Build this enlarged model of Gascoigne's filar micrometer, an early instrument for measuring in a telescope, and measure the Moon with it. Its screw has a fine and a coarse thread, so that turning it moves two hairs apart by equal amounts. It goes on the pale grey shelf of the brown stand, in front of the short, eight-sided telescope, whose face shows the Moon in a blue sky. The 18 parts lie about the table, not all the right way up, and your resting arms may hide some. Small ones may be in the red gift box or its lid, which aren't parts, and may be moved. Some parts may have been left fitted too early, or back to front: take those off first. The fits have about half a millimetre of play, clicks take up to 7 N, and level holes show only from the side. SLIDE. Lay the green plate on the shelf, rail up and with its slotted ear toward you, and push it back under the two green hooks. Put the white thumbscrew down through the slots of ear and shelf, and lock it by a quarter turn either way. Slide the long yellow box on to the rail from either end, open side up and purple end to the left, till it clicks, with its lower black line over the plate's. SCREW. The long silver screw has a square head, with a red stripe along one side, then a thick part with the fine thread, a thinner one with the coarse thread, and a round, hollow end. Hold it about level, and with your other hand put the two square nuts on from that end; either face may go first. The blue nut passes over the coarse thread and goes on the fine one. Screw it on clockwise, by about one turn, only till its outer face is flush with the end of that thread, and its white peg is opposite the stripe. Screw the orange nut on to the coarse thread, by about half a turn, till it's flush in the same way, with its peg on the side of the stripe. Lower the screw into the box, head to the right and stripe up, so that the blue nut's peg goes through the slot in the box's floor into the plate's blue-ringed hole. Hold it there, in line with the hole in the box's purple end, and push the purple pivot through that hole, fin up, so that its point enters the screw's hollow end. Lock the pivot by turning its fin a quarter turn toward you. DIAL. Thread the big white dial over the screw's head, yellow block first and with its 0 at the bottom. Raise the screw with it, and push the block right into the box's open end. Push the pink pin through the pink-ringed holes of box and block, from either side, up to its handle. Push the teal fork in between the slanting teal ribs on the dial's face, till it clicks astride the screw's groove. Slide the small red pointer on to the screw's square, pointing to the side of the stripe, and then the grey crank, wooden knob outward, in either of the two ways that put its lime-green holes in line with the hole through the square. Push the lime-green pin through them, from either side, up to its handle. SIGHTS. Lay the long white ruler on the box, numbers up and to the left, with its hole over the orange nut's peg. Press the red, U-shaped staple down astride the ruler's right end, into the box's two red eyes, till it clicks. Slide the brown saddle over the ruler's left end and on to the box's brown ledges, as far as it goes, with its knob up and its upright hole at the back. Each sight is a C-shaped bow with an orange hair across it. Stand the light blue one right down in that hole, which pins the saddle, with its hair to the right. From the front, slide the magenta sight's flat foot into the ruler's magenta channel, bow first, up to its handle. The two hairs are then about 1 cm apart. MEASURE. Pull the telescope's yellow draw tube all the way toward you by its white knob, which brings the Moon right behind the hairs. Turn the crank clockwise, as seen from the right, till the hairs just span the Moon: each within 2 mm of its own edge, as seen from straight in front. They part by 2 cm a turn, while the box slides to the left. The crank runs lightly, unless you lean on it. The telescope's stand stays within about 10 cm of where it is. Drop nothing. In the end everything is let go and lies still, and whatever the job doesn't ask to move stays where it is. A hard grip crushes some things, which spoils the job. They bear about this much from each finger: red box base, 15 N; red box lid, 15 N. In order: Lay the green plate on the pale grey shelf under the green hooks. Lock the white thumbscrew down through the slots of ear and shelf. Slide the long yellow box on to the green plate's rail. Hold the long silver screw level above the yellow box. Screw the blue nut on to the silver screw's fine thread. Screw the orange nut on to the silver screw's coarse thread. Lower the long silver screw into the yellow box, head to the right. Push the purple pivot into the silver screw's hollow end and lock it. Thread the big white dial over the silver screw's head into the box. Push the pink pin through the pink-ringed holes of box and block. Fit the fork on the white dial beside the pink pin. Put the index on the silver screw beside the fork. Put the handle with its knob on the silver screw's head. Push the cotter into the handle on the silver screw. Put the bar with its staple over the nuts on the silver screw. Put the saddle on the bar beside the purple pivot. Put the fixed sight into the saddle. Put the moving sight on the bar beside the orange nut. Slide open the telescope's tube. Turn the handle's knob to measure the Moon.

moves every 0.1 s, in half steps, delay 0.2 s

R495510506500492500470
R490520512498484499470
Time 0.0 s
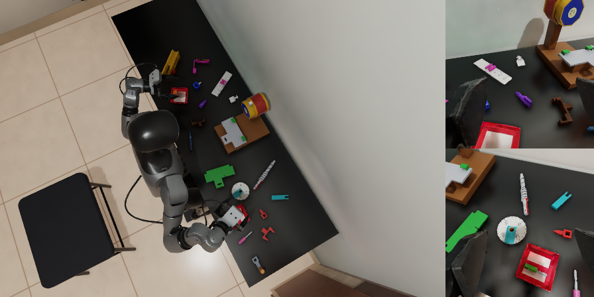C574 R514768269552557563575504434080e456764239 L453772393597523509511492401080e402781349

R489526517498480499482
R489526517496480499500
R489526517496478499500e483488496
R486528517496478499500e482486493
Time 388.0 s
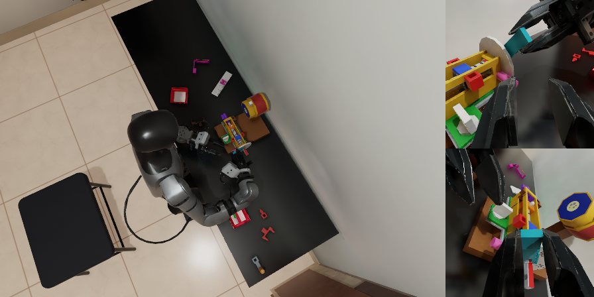C574 R511780327473523594560428535018e487773261 L500784327593513465465500406029e413784358

hold
R502502504499502502490
R503504505497504503490
R503506505496506502490
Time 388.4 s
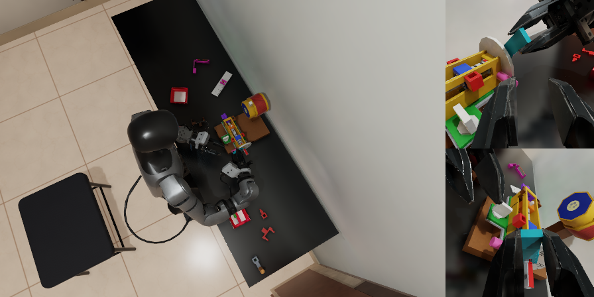C574 R512780327473523594561429535018e487773261 L500784327593513465465500406029e413784358

R502506504497506500490
R503506503
R504508501
R504508501
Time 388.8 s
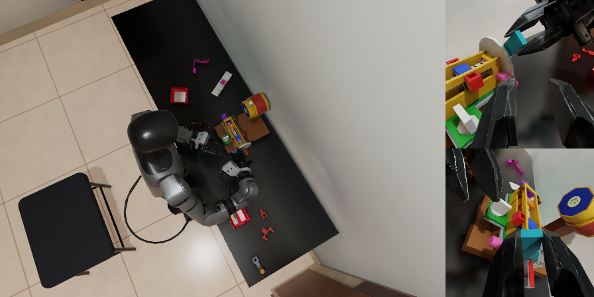C574 R512781328476524594562430534018e487773261 L500784327593513465465500406029e413784358

R504508501
R503506500
R503506500
R503506500
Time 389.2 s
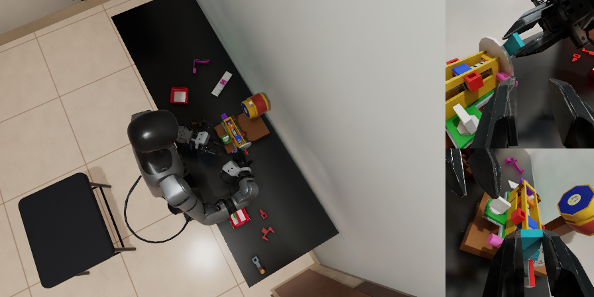C574 R513781328476524594562429534018e487774262 L500784327593513465465500406029e413784358

R503504500
R503504500
R503504500
R503504500
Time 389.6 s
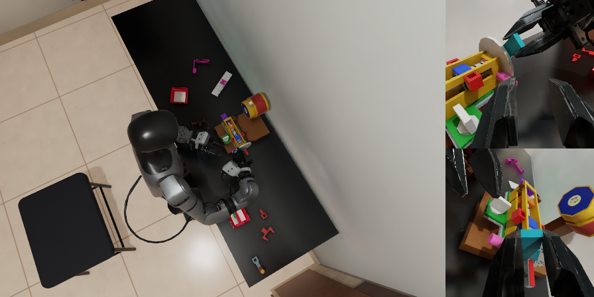C574 R513781328476524594561429534018e487774262 L500784327593513465465500406029e413784358

R503504500
R503504500
R503504500
R503504500
R503504500
R503504500
R503504500
R500502500
R500500500500500500490
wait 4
R500500500500500500514
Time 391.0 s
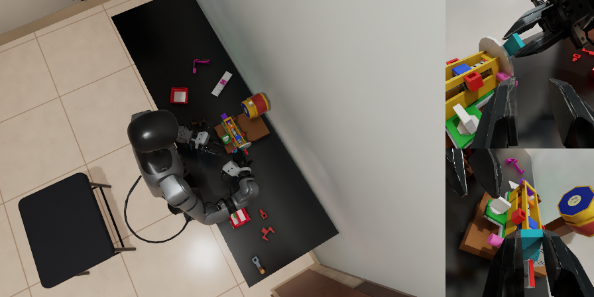C574 R513781328476524594561429534018e487774262 L500784327593513465465500406029e413784358

R500500500500500500512
R500500500500500500510
hold
hold
hold
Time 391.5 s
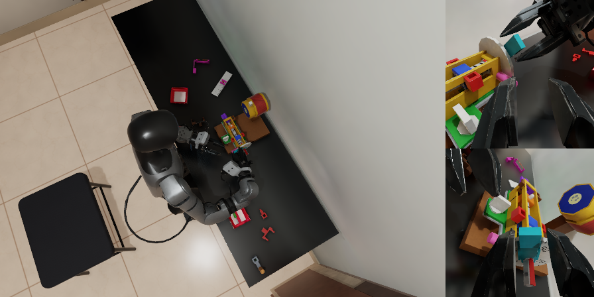C574 R513782328476524594562429534028e487774262 L500784327593513465465500406029e413784358

hold
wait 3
R503496487500500500505
R506494477500500500505
R509490466
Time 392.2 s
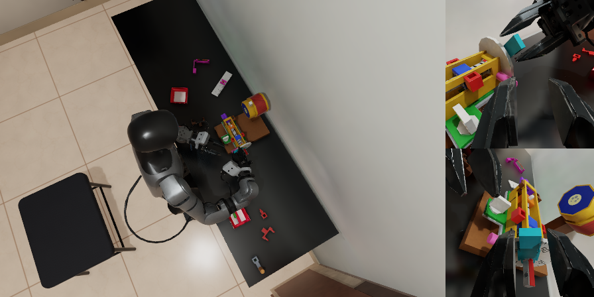C574 R513782328476524594562429534029e487773262 L500784327593513465465500406029e413784358

R511492465
R512492463
R510494469
R514500470490506500500
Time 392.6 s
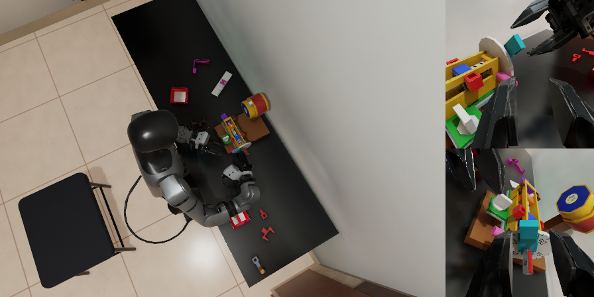C574 R514780324475524594561429534033e487772260 L500784327593513465465500406029e413784358

R515508469481510498500e501474464
R518512465474512494500e500468459
R511512480483508496500
R511512483481508498500
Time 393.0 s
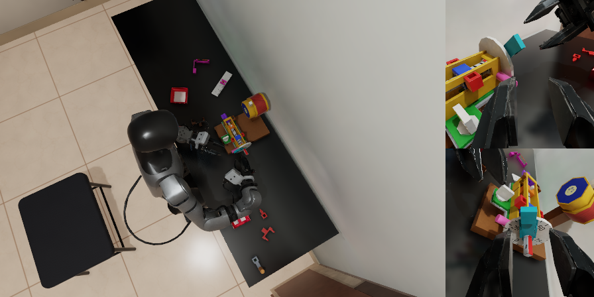C574 R516780318479530593561430537033e487769256 L500784327593513465465500406029e413784358

R515516476477510497500
R517518470471512494500
R520516470472514493500
R521516468471516492500
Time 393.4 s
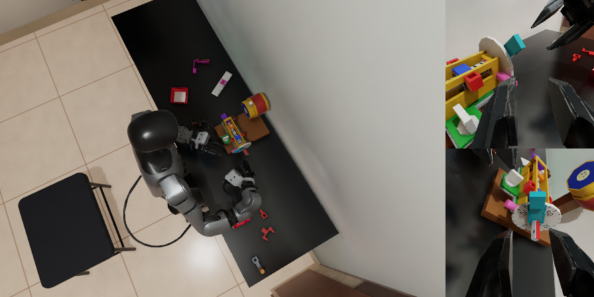C574 R517782315483542589561434543033e487766252 L500784327593513465465500406029e413784358

R522516466472516493500
R524514468471514492500
R524514468471514492500
R522516466471516492500
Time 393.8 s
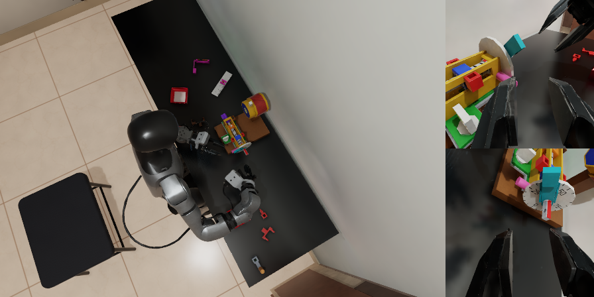C574 R519785310490557582562439550033e486762248 L500784327593513465465500406029e413784358

R523516465471516492500
R525514463471516492500
R525514463471516492500
R523516462471516492500
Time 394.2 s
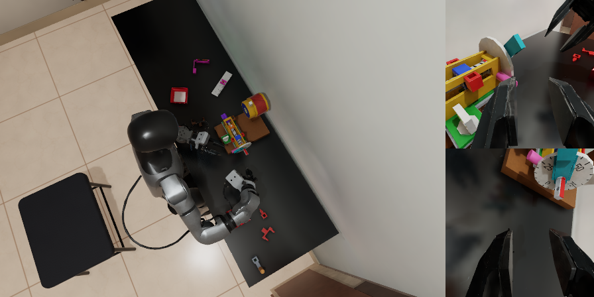C574 R522788306497570572563445556033e486759245 L500784327593513465465500406029e413784358

R523516462471516492500
R523516462471514492500
R522516461468514492500
R523516459468516492500
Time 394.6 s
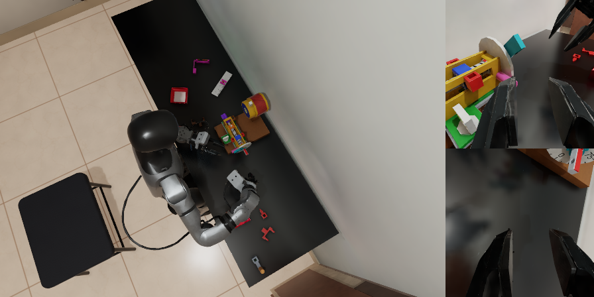C574 R525790301505580560564452559033e486756244 L500784327593513465465500406029e413784358

R524514461469516490500
R526514462469516490500
R526512459469516490500
R526512459469516490500
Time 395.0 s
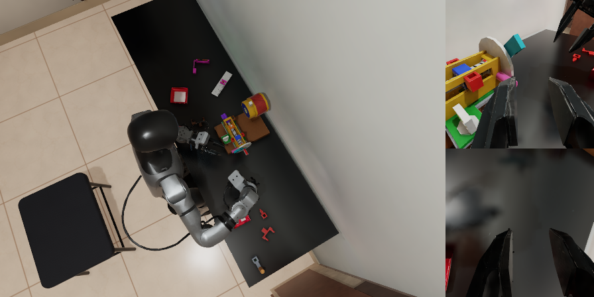C574 R527793296511589545567460563033e487754243 L500784327593513465465500406029e413784358

R524512458469516490500
R526512459468516489500
R525512456468516489500
R525512456468516489500e515480504
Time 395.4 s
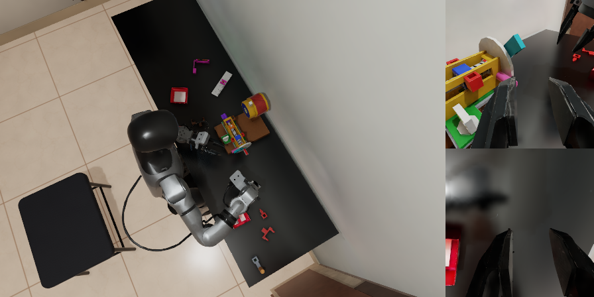C574 R529795291517594529570468564033e489752244 L500784327593513465465500406029e413784358

R527510455468516489500e516480505
R524510455469516490500
R523514456469516490500
R523512456468516489500
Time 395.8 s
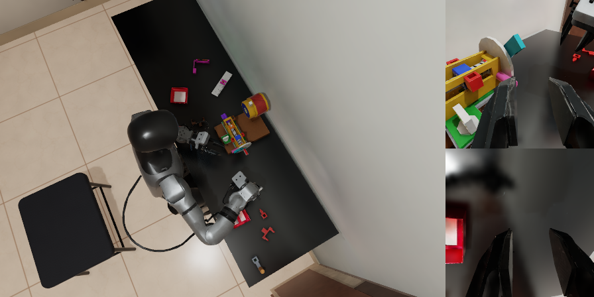C574 R532797286522597511572476565033e491750245 L500784327593513465465500406029e413784358

R524510458469516490500
R524508458470516489500e516492513
R523508459472514490500e516488513
R520508460474514491500
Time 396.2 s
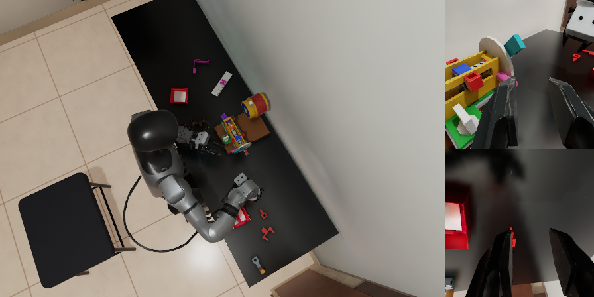C574 R534800281526596494575484564033e493751248 L500784327593513465465500406029e413784358

R519508461476514491500
R519504467479512491500
R520502472482510490500
R519500474482510490500e513490513
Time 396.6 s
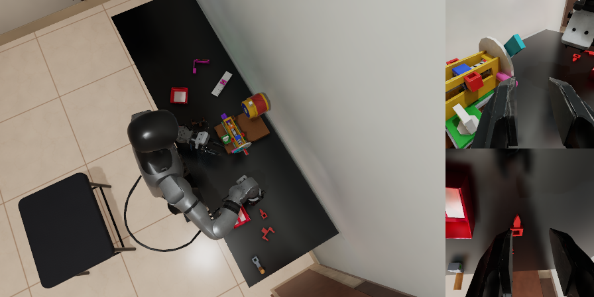C574 R536802277528594480578490561033e496750250 L500784327593513465465500406029e413784358

R519500474484510492500e514488511
R514500473484510492500
R511504473487510494500
R514500480489508494500
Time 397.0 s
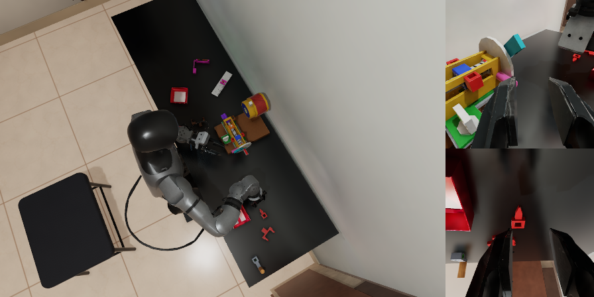C574 R537803274530591470580494560033e498749252 L500784327593513465465500406029e413784358

R517496483489506491500
R517494483489506491500e511488509
R517494483489506491500e512486510
R512498479489508494500
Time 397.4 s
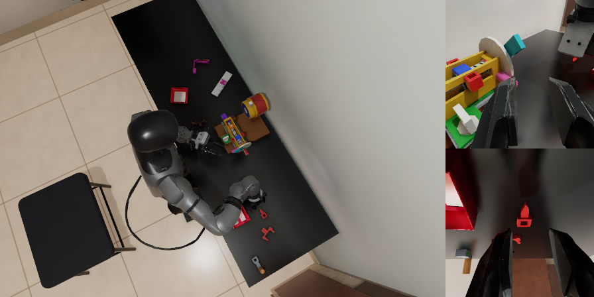C574 R538804272530588463581496558033e499750254 L500784327593513465465500406029e413784358

R509502476489508494500
R514500480489508494500
R518496484489506491500
R518494484489506491500
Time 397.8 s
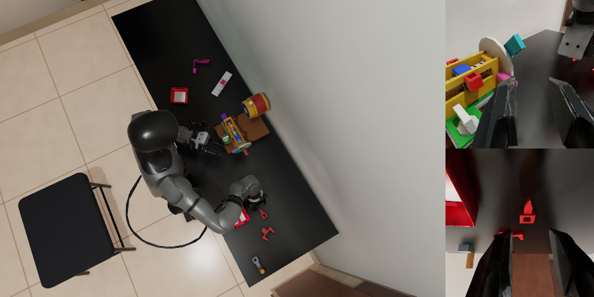C574 R538805270529586459583499556033e500749255 L500784327593513465465500406029e413784358

R517494483489506491500e511490512
R515494484489506491500e511486512
R508498484494506495500
R507500482495506496500
